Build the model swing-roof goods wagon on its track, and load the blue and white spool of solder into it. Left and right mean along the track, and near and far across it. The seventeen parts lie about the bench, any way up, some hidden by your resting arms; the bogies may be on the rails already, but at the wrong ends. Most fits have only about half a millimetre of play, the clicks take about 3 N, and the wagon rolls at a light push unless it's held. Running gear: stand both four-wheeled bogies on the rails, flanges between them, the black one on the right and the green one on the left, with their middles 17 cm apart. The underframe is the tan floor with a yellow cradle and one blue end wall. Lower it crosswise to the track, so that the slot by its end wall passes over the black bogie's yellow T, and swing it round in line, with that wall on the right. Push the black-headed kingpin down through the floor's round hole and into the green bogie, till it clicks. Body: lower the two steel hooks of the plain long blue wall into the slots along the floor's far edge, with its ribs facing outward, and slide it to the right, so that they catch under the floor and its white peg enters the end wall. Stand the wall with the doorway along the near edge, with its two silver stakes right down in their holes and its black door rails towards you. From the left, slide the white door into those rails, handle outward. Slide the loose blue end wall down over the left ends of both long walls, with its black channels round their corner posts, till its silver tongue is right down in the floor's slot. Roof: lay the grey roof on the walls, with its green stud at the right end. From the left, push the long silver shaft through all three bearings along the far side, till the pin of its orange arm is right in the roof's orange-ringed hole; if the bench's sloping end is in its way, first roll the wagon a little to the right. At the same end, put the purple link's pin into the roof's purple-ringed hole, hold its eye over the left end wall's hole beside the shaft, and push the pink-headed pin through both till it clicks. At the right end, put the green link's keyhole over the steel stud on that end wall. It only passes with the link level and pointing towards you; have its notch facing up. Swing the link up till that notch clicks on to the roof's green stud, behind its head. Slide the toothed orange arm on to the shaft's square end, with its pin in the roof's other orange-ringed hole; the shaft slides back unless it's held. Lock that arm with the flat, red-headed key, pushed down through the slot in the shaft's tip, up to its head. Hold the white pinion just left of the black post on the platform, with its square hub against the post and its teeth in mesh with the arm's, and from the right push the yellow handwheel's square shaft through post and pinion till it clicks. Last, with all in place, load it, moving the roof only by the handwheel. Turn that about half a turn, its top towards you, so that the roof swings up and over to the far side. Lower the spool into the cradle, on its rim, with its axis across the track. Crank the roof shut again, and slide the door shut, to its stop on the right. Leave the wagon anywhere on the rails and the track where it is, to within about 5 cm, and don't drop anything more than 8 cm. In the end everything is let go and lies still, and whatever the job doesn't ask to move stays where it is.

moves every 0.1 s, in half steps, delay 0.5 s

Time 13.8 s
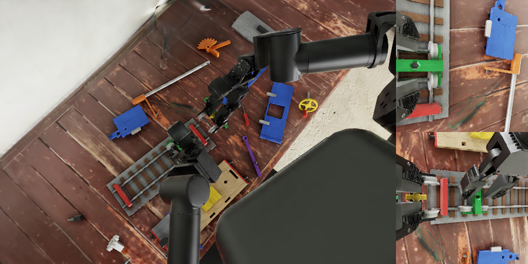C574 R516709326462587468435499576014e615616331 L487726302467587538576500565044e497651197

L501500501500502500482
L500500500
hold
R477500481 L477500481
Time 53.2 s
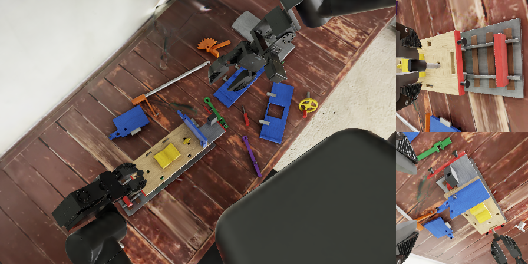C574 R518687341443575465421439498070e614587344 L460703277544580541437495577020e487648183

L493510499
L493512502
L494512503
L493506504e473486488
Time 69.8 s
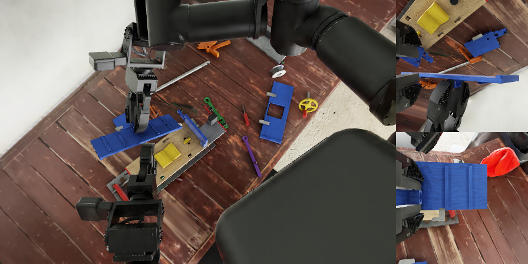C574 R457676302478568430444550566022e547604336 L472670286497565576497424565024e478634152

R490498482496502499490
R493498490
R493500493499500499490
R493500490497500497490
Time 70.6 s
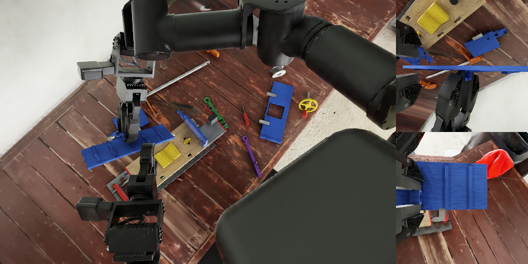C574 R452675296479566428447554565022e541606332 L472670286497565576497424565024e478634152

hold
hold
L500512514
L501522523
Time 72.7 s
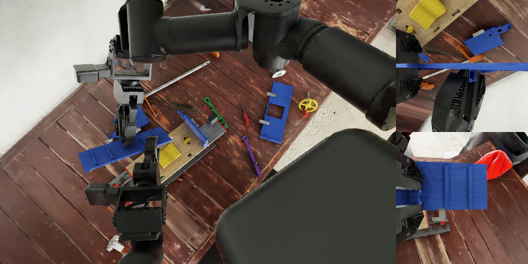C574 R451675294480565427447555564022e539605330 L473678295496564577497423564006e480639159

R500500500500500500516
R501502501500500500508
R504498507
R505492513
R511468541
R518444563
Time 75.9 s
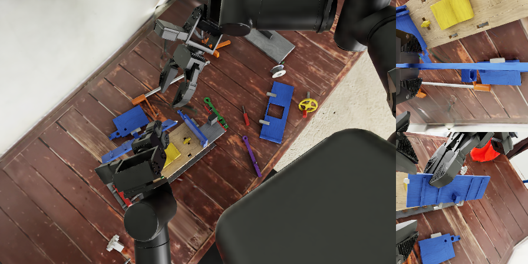C574 R482679329449561439452539579070e588609344 L477689308510579560455450574006e488649185

R536506523509504503500 L504504504490498490494
R537504521509502503500 L503506503487496488494
R549502530513500507500 L511506502481496479494
R553508534513502504500 L507504507484496482494e461480535
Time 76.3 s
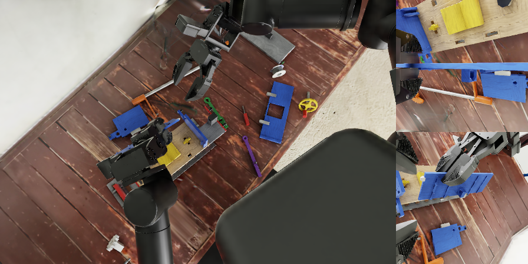C574 R491681336444563446454531583070e599606343 L479690310517582554446462575006e487649192

R552506530514500502500 L500502506481494482494e452472540
R558502532516498504500 L501506499474496478494
R542504523510500501500 L500502503484498485494
R537504516508498500500 L499510504490498490494
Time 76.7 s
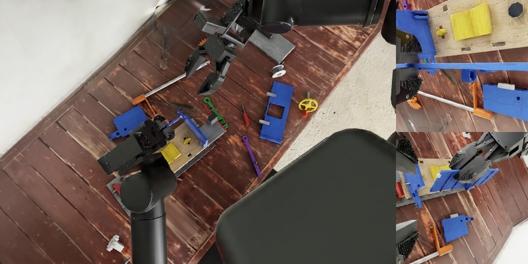C574 R500682342441565452455522586070e608601343 L481691311525585546441476577006e482646199

R543500521514496502500 L500524497487498490494e469478518
R553500531516496501500 L501528499491498492494e466478510
R549500521513494501500 L493526496
R543498518511492502500 L496524493
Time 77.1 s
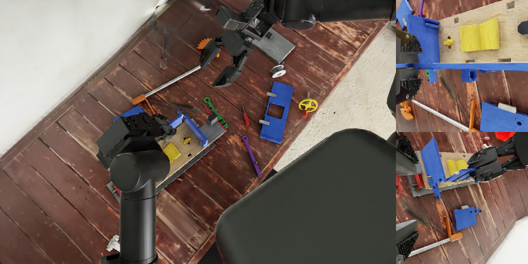C574 R510683349439568458454513588070e615595341 L481691312535586536437494577006e476642207

R542500520510492501500 L500518494
R537500519510492501500 L501512493e474486495
R532498516508494500500 L503508494e466480495
R522500509506496500500 L494504495
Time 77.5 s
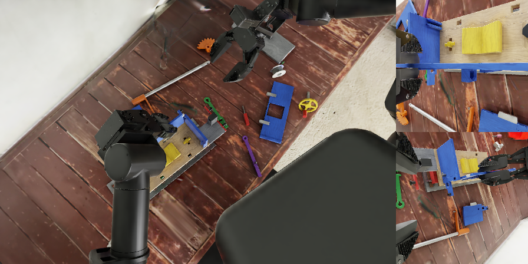C574 R519682353440570462450504587070e619590340 L481695313539586532435501576006e473639210

R517500508506496500500 L497502497
R519500507 L498504496
R519500509504498498500 L501504496e484490499
R513502507 Le482488499
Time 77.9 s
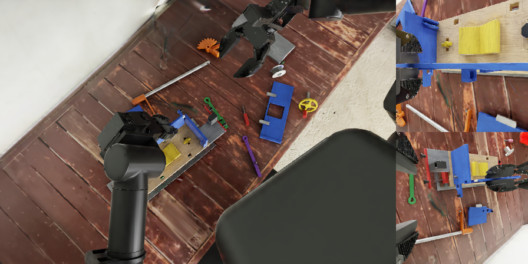C574 R525682356441572464445497584070e622587340 L482697312540586532435502576006e471638209

R513500507503498500500 L496500499
R516498507504496501500
R519500507
R513502504503498500500
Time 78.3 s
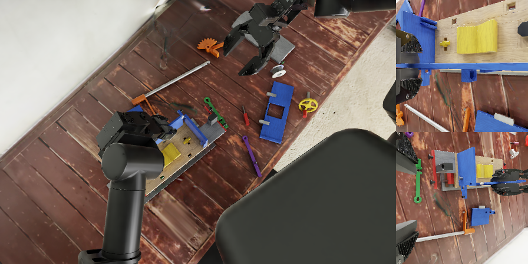C574 R528681358442573465443494582070e623585339 L482697312540586532435502576006e469637209

R509502503
R503500503
R503500503
hold
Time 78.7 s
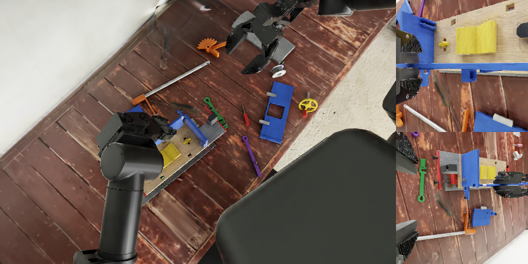C574 R530681359442573465441492581070e623584339 L481697312539586531436502576006e467636209

hold
hold
hold
hold
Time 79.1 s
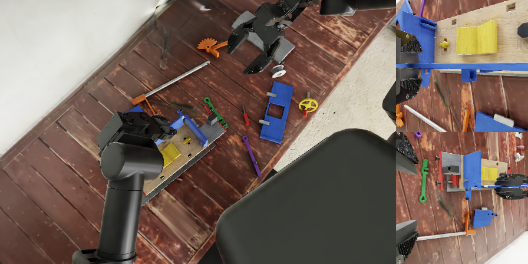C574 R531681359442574465441491580070e624584339 L481697312539586531436502576006e467636209

L500502500499502501494
L500506500
L500510500
L501512501
L501512501
L503512500
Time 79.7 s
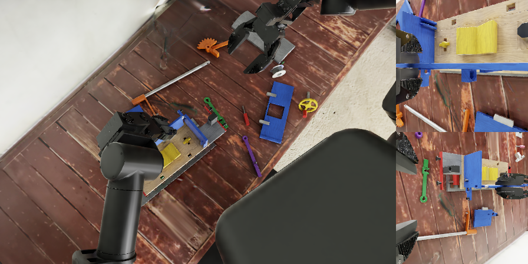C574 R532681359442574466441491580070e624584339 L481697312539587531436502577006e467636209

L504512498
L506512500
L504518498
L500500500
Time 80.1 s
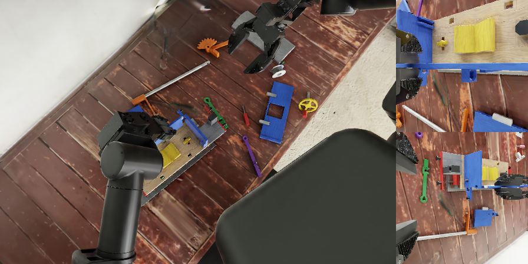C574 R532681359442574466441491580070e624584339 L481699312539587531436501577006e467636210

L500500500500500500494
hold
hold
hold
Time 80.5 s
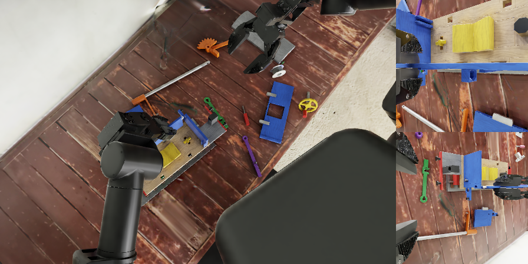C574 R532681359442574466441491580070e624584339 L481700313539587531437501577006e467636210

hold
L503498497501498499494
L504494496506496497494
L504494496506498497494
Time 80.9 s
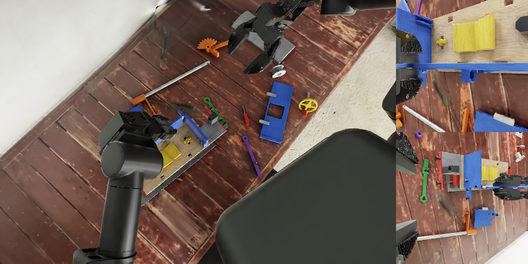C574 R532681359442574466441491580070e624584339 L481700313539587531437501577006e467636210

L503498497
hold
hold
hold
hold
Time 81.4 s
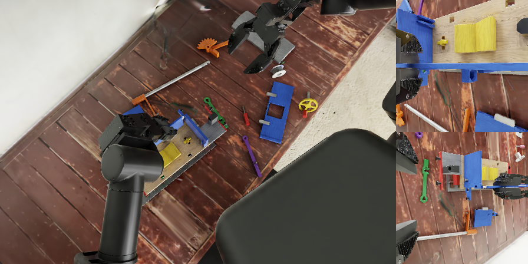C574 R532681359442574466441491580070e624584339 L482699312540585534435500576006e468637208

L501500501
L501504501
L501506501
L501508501
L501508501
L501508501
L500512500
L500500500
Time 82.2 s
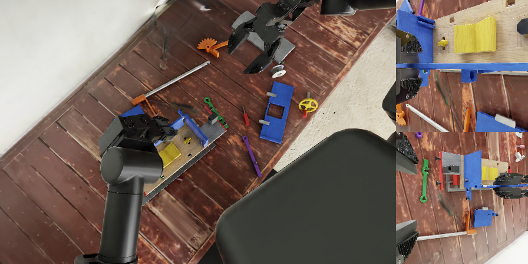C574 R532681359442574466441491580070e624584339 L482699312540585534436500576006e468637207

L500500500
hold
hold
hold
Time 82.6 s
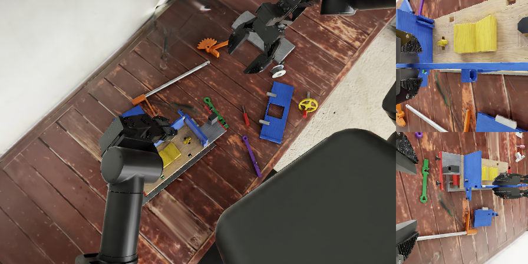C574 R532681359442574466441491580070e624584339 L482701313540585534436500577006e468637208

hold
hold
hold
hold
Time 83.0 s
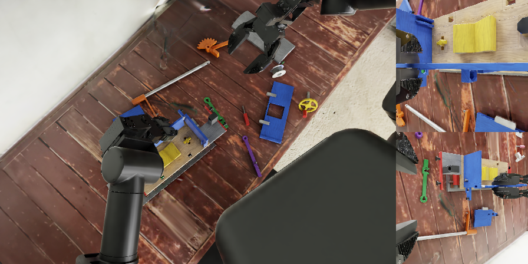C574 R532681359442574466441491580070e624584339 L482701312540585534436500576006e468637208

L500506500
L500512500
L500516500
L499518499
L499510499
L500508500
L500508500
L500506500
hold
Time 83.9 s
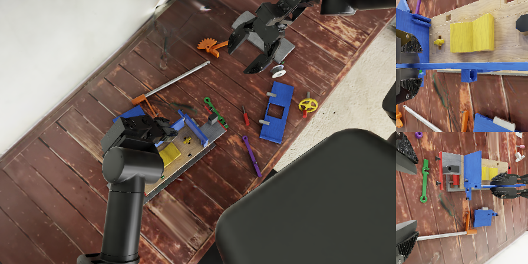C574 R532681359442574466441491580070e624584339 L482703313540585534436500577006e469637208

hold
hold
L504502504
L509502508501500499494
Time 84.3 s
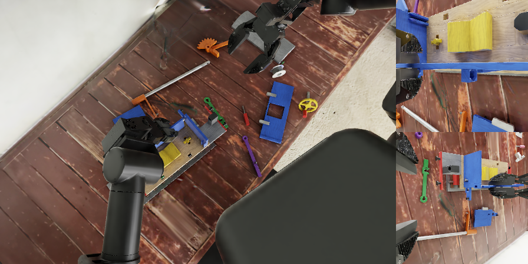C574 R532681359442574466441491580070e624584339 L482704313540585534436500577006e469638208

L512502511
L507502507
L506500505
L506500505
L509500505
L510500507
L507500507
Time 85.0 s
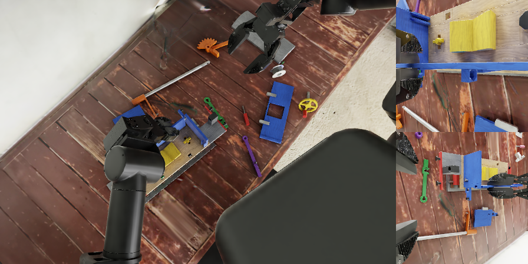C574 R532681359442574466441491580070e624584339 L483704314541585534436500577006e470638209

L503500503
hold
hold
hold
